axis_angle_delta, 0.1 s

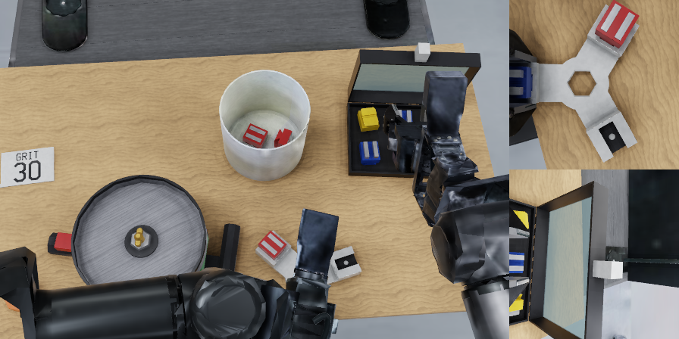R 527 -276 96, 81 -5 -59, -5 -100 2, 40. L 251 -85 32, 16 -5 -99, -27 -96 1, 40. Camera 121 -14 895, 39 -3 -92, -7 -100 0

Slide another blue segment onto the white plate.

right position: -0.1 -0.5 -0.5; rotation: 0.40 -0.33 -0.85 3.0; gripper: 4.0
left rotation: -0.04 0.34 0.94 0.1; gripper: 0.0
